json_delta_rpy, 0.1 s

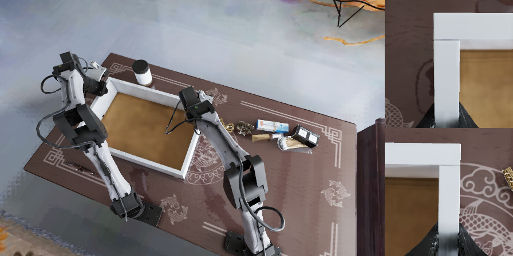R 423 91 100, 46 -1 -89, -2 -100 0, 14. L 430 569 93, 40 -1 -92, -2 -100 0, 14. Camera 41 12 828, 40 13 -91, 30 -95 0

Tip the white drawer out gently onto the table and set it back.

{"right": {"position": {"x": 0.1, "y": 0.0, "z": 1.7}, "rotation": {"roll": 0.0, "pitch": -0.2, "yaw": 0.2}, "grip": 0.08}, "left": {"position": {"x": -0.3, "y": 0.1, "z": 1.2}, "grip": 0.08}}
